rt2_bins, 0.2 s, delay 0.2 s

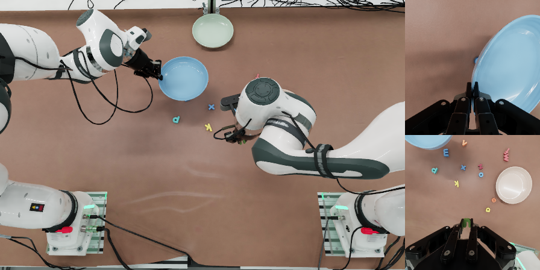R 224 -93 207, 4 1 -100, 26 -97 0, 22. L 505 216 149, -1 -46 -89, -4 -89 46, 5. Camera -50 26 1044, 33 2 -94, 0 -100 -2

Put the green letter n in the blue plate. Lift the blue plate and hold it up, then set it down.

0 137 132 128 128 128 126 254 118 116 128 128 128 127 254
